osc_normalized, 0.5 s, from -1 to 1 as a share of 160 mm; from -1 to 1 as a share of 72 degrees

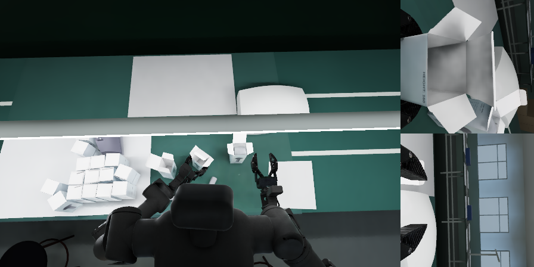R 328 -299 300, 100 0 0, 0 -100 -3, 65. L 360 -8 114, 68 -60 -43, -66 -75 1, 68. Camera 31 6 1362, 36 -1 -93, -3 -100 0

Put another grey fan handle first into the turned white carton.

[-0.037, 0.088, -0.078, -0.047, 0.028, 0.093, -0.37, 0.000, 0.003, -0.002, -0.001, -0.002, -0.002, -0.25]
